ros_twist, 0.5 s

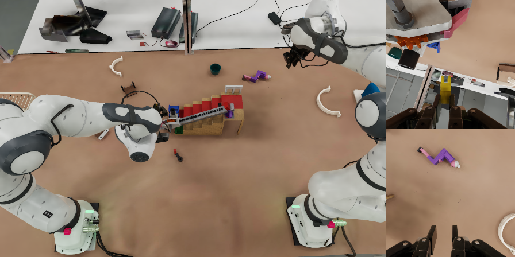R 621 -480 286, 0 1 -100, 35 -94 -1, 27. L 480 160 172, 90 -7 -43, -4 97 -26, 16. Camera -157 -10 1206, 44 0 -90, -2 -100 -1

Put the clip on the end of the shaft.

right_twist: {linear: {x: 0.000, y: 0.000, z: 0.000}, angular: {x: 0.00, y: 0.00, z: 0.00}}
right_gripper: {position: 0.026}
left_twist: {linear: {x: -0.031, y: -0.066, z: 0.015}, angular: {x: 0.28, y: -0.20, z: -0.07}}
left_gripper: {position: 0.000}
